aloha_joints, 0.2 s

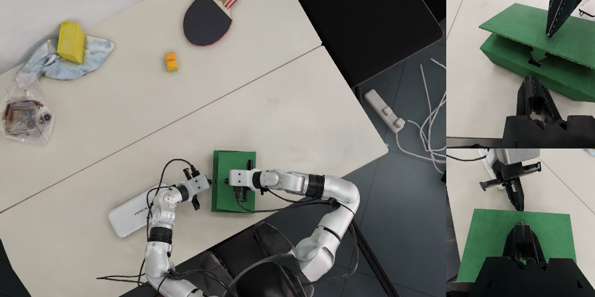R joints -47 -68 42 -24 67 37 10, 283 -60 84, 40 67 -63, 85 -52 -2, 0. L joints -75 38 -76 32 -45 4 -51, 312 -8 39, -6 -76 -65, -100 8 1, 0. Camera 223 -8 1354, 12 -7 -99, -50 -87 0
[-1.311, 0.664, -1.325, 0.554, -0.784, 0.069, -0.892, 0.00, -0.820, -1.195, 0.726, -0.419, 1.174, 0.646, 0.175, 0.00]

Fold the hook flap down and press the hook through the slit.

[-1.311, 0.664, -1.325, 0.554, -0.784, 0.069, -0.892, 0.00, -0.822, -1.163, 0.747, -0.394, 1.137, 0.632, 0.173, 0.00]
